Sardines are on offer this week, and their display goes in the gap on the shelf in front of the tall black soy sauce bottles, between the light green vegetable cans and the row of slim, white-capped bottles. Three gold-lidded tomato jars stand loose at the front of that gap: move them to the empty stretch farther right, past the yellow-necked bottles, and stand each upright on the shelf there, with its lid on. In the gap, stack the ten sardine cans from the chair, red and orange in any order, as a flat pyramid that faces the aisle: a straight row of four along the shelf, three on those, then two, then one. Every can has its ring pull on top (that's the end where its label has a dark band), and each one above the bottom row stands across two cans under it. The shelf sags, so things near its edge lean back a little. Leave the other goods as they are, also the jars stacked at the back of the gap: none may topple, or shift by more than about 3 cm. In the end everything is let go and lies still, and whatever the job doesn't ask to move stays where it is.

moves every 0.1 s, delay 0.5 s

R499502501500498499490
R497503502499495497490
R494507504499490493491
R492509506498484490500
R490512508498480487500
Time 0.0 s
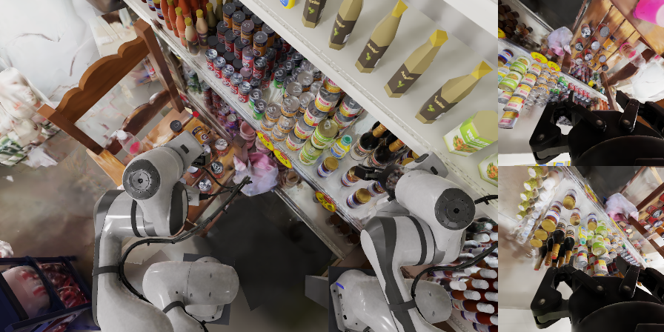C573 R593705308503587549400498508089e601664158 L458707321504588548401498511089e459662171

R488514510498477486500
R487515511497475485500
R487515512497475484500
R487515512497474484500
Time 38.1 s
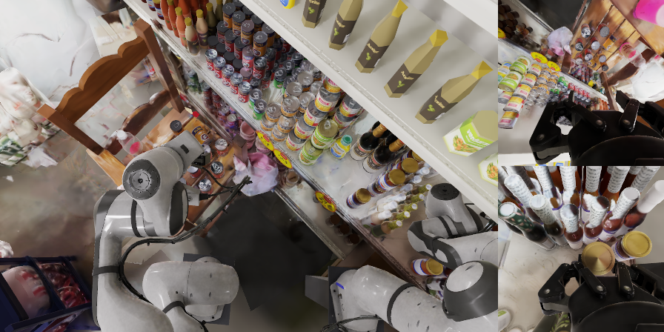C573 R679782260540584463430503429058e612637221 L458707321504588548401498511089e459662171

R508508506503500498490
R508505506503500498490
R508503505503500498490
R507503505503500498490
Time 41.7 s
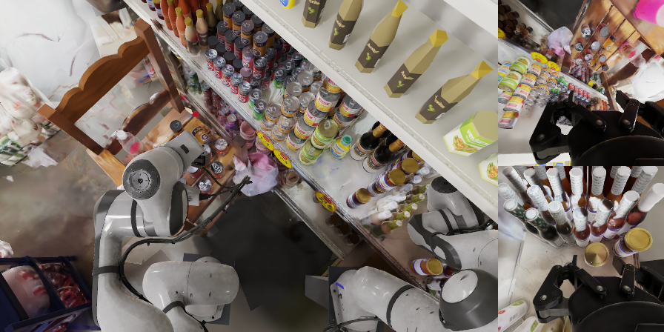C573 R678773266543583465429508430078e608636216 L458707321504588548401498511089e459662171

R450491484492508497500
R449491484492508497500
R451491484492508497500
R450490484492508497500
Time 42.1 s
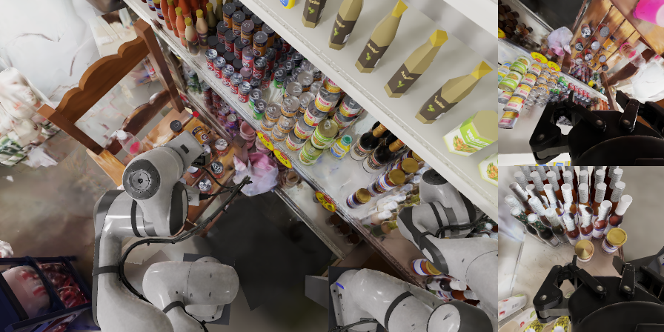C573 R668767265543581460427506432078e602637207 L458707321504588548401498511089e459662171

R449490484491509497500
R451490484492508497500
R450490487492508497500
R449490488492508497500
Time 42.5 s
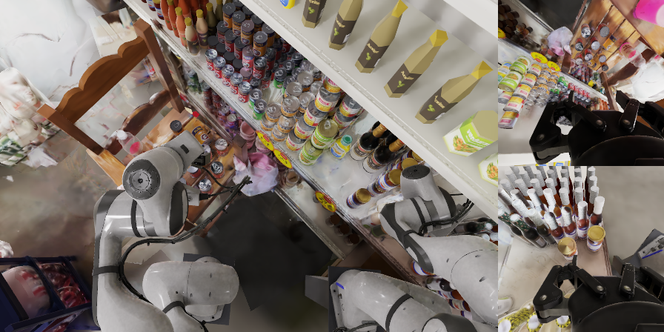C573 R655765261543575450422503437078e601637206 L458707321504588548401498511089e459662171

R450490491492508498500
R449491499494505500500
R448492507497503502500
R450492511498502502500
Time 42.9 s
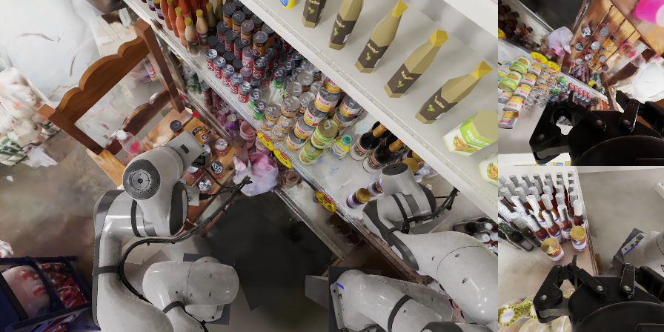C573 R640763256542569441417502444078e600637206 L458707321504588548401498511089e459662171

R451492518501499504500
R452493524503497506500
R454494526504496507500
R454495529506495508500
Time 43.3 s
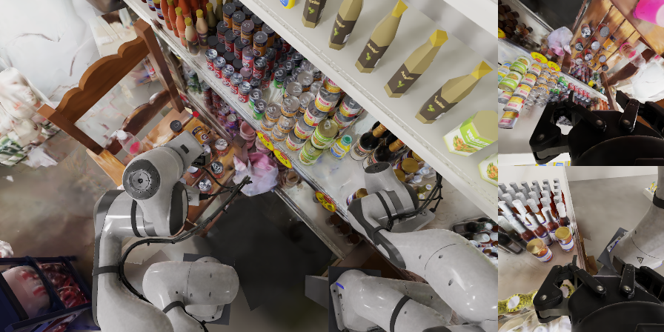C573 R627762254540567437415502447078e599637207 L458707321504588548401498511089e459662171

R453497532507494508500
R455499532507493509500
R458501535507493509500
R460504538507493509500
